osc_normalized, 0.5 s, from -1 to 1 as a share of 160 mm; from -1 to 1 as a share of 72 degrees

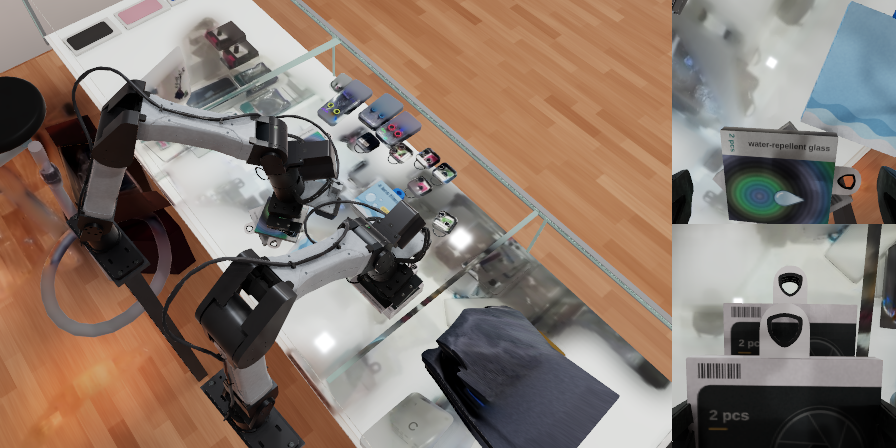R 357 -247 81, 33 1 -94, -1 -100 -1, 88. L 325 -18 85, 15 -4 -99, -84 -54 -10, 97. Camera -52 -538 1099, 35 38 -86, 73 -68 0

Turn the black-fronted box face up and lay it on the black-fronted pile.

[0.001, -0.002, -0.003, 0.000, 0.000, 0.000, -0.58, -0.003, 0.003, -0.003, -0.002, 0.002, 0.000, -1.00]
